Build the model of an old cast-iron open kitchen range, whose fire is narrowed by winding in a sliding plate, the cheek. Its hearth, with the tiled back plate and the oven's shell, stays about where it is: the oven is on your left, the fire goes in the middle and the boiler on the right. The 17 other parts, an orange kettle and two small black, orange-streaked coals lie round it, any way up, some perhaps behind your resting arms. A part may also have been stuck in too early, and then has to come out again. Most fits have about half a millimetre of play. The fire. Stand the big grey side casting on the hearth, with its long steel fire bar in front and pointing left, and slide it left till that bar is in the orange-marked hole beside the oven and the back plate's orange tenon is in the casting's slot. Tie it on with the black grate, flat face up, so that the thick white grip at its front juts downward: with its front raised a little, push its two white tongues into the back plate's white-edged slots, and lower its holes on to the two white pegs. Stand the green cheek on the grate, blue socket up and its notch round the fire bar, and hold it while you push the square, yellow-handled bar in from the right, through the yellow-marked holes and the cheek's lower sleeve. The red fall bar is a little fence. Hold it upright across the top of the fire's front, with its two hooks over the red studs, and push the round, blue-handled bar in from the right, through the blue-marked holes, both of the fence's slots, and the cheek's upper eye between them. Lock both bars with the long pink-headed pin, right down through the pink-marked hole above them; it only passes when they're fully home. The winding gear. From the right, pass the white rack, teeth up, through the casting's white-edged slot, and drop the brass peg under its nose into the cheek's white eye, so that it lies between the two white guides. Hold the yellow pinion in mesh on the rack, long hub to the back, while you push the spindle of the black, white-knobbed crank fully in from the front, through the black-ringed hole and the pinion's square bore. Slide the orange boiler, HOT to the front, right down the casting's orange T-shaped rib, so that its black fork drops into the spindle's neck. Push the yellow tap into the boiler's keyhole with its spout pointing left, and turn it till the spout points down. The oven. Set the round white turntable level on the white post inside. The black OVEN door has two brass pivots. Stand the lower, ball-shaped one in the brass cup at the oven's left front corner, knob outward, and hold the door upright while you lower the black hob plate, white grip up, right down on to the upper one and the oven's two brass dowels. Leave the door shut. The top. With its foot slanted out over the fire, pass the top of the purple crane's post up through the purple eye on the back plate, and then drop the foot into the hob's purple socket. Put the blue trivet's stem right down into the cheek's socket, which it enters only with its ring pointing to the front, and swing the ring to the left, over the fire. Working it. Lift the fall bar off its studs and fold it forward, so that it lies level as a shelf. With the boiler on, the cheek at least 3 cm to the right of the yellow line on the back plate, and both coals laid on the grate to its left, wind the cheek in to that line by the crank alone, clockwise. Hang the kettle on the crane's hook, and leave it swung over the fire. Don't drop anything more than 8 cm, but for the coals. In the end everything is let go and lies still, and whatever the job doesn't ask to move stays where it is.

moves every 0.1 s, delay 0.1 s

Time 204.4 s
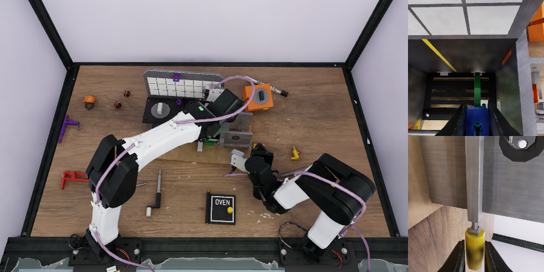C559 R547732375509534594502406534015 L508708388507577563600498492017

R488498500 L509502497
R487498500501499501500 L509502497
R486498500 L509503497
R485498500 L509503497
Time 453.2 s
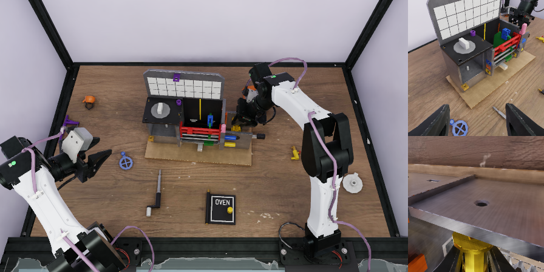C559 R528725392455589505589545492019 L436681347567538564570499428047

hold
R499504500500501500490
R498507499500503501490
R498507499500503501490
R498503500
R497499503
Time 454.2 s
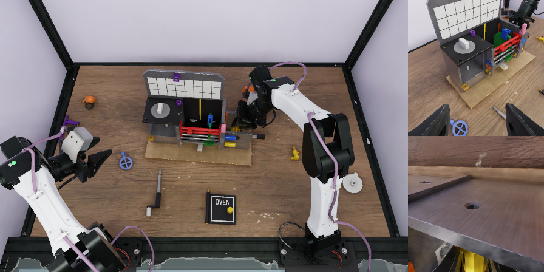C559 R528727391455589505589545490019 L436681347567538564570499428047

R500501501
R499501501
hold
hold
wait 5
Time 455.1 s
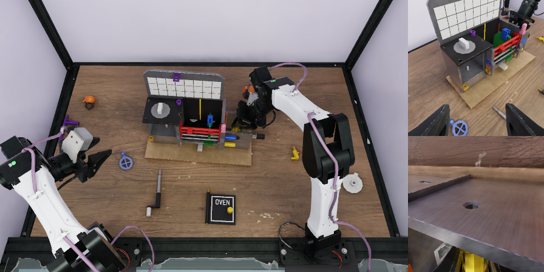C559 R528727391455589506588546490019 L436681347567538564570499428047

R500500501500500500509
R500501500
R500500500
R500500501
R499499501
R499499502
R499499502
R499498502
R499499502
R499498502
R499499502
R499499502
R499498502
R499498502
R499499502
R499499502
R499499502
R499499502
R499499502
R499499502
R499498502
R499498502
hold
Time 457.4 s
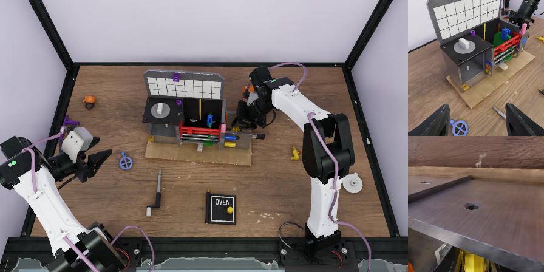C559 R528727391455589506588546490019 L436681347567538564570499428047

hold
hold
hold
R501502498
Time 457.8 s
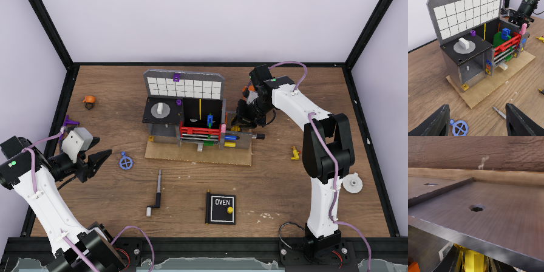C559 R528726392454589507588546491019 L436681347567538564570499428047

R501503498
R501504498
R501504498
R501502499 L504509485493497502495
R500501500500500500500 L508519471486493504495
L517533457474493505500
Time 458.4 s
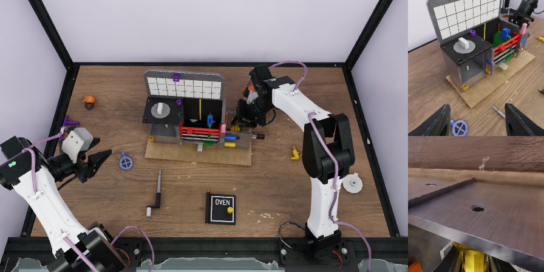C559 R528726392454589507588546491019 L436681346566539565571499429045

R500502499 L525544449464495505500
R500502499 L522552456457497503500
R500502499 L517555465453498502500
R500502499 L509555472452495504500
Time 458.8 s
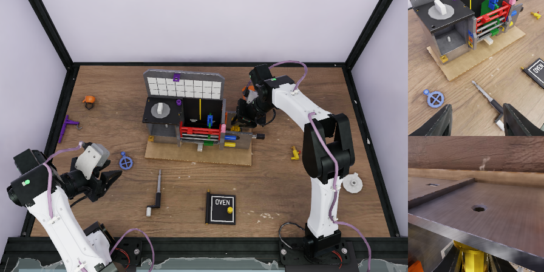C559 R528726392454589507588546491019 L444690333561558554572487432043

R500502499 L504552476453493507500
R500502499 L499548481458489512500
R500502499 L496546484462487517500
L494544487468486521500
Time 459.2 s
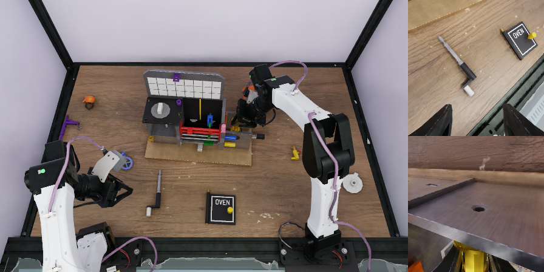C559 R528726392454589507588546491019 L449703325559578522572462442043

R500502499 L491542489473484525500
R500502499 L489539494479482528500
R501502499 L488537497484481530500
R501502499 L487533501491480531500
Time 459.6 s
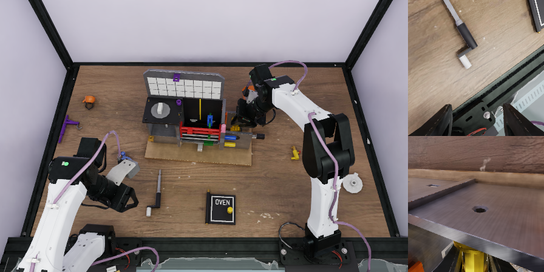C559 R528726392454589507588546491019 L450715320541591501582464456043

R501502498 L487531504497479531500
R501502498 L489527508504479530500
R501502498 L490524511510478528500
R501502498 L493520515516478525500
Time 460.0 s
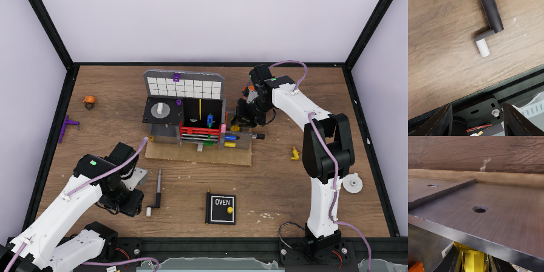C559 R528726392454589507588546491019 L450723317515599495593485466043

R501502498 L495518517521479523500
R501502498 L500514519526479518500
R501501499 L503511520531480514500
R501501499 L508506521535481508500
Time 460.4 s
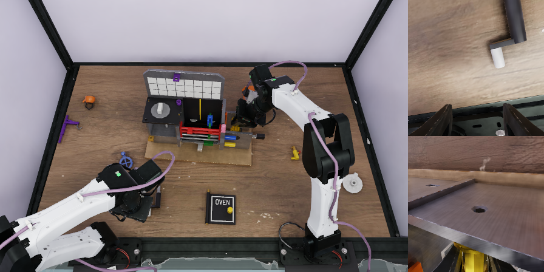C559 R528726392454589507588546491019 L451729318494599509597508476043

L511503521537482503500
R501501499 L516499520539483496500
R501501499 L520496518540484490500
L523496518540486484500
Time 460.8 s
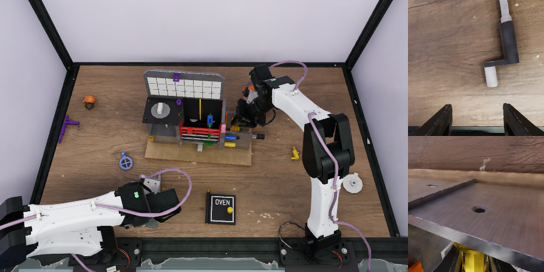C559 R528726392454589507588546491019 L456732319489593535598516487043

L526496518539488479500
L517503525530490483500
R500501499 L510507531522492487500
L505508531515493492500
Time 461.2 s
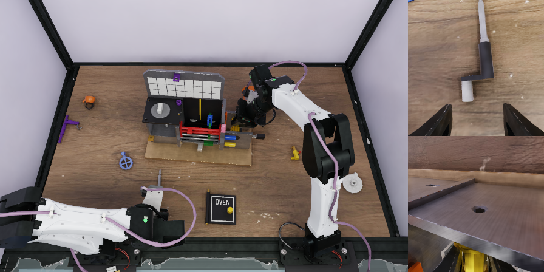C559 R528726392454589507588546491019 L462734320498582557600506495043

L504507527511496495500
L508500520510499496500
L508495517509501497500
L506493514509501498500
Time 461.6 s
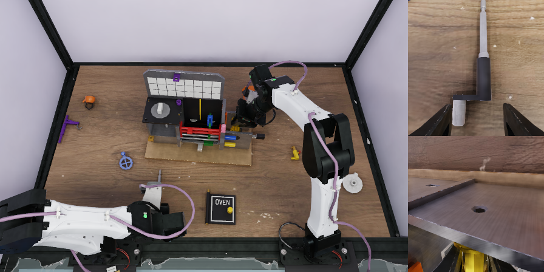C559 R528726392454589507588546491019 L464738325500580560600499502043

L502493512508500500500
L499494511508500501500
L498494510508500502500
L497494510508500502500
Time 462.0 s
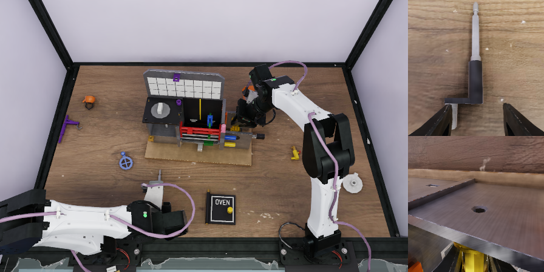C559 R528726392454589507588546491019 L465737325502580560600497501043

L497494510508500502500
L497494510508500502500
L497494510508500502500
L497494510508499502500
L497494510508499502500
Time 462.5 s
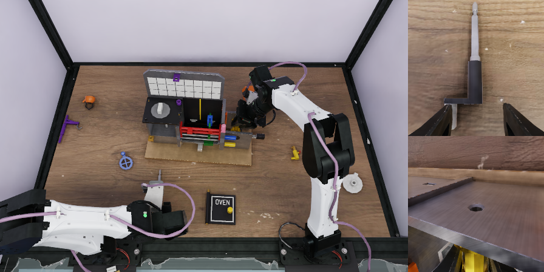C559 R528727392454589507588546490019 L466737326502580561600497501043

L497495509507499502500
L497495508507499502500
L497495508506499501500
L497495508506499501500
L497495508506500501500
L497495508506500501500
L497495508506500501500
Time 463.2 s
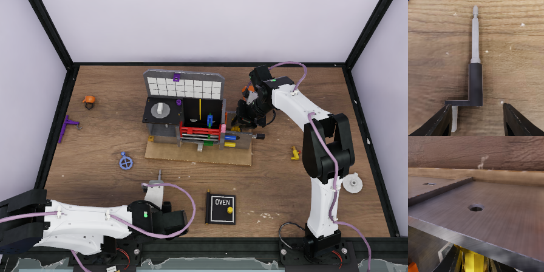C559 R528727392454589507588546490019 L465737326502579561600497500043

L497495507506499501500
L497495507506499501500
L497495507506499501500
L497495507506499501500
L497495507506499501500
L497495507506499501500
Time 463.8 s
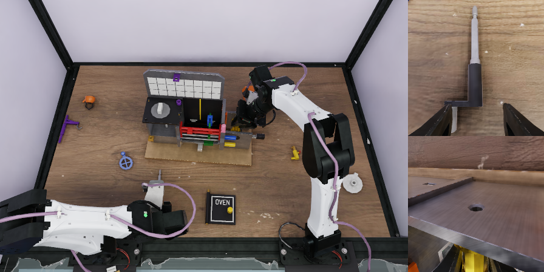C559 R528727392454589507588546490019 L466737326502579562600497500043

L497496507505499501500
L498497505504499501500
L498499503
L499499502
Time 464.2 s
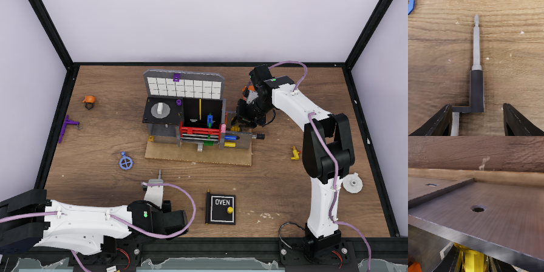C559 R528726392454589507588546491019 L465736328501576565600498501043

hold
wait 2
L499503503
L499506505
L499511510
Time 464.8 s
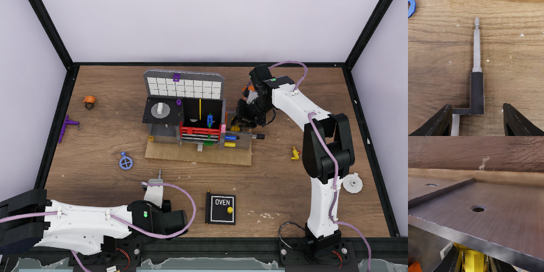C559 R528726392454589507588546491019 L465736328501576565600498501043

L500514513499500500500
L502511510
L505511509498502499500
L508510507498503499500
